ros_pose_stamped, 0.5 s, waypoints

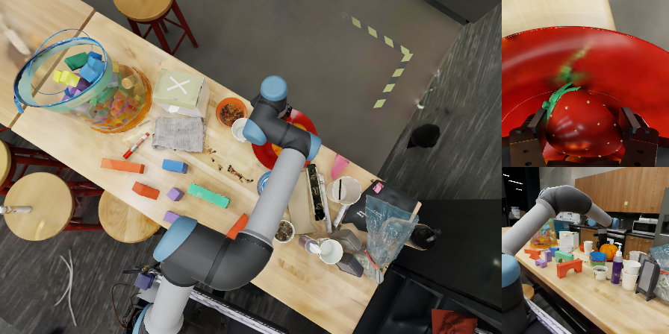R 790 45 30, -8 -15 -98, 89 -45 0, 51. Camera 497 30 1078, 11 4 -99, 38 -92 0
pose: {position: {x: 0.7901, y: 0.0445, z: 0.0301}, orientation: {x: 0.849, y: 0.520, z: -0.075, w: 0.045}}
gripper: {position: 0.0513}

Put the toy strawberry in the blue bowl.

pose: {position: {x: 0.7973, y: 0.0566, z: 0.0618}, orientation: {x: 0.850, y: 0.520, z: -0.076, w: 0.045}}
gripper: {position: 0.0113}
